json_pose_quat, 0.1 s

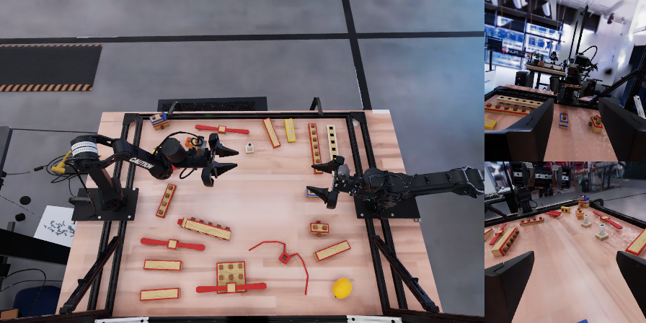R 49 -222 136, 30 93 -21, 93 -34 -15, 80. L 83 37 210, -7 -99 13, -97 9 22, 44. Camera -301 15 1024, 42 0 -91, -1 -100 0
{"right": {"position": [0.049, -0.222, 0.136], "rotation": [0.406, -0.662, -0.408, -0.479], "gripper": 0.080}, "left": {"position": [0.083, 0.037, 0.210], "rotation": [0.601, 0.502, -0.430, 0.449], "gripper": 0.044}}

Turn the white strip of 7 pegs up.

{"left": {"position": [0.096, 0.010, 0.211], "rotation": [0.605, 0.499, -0.430, 0.448]}}
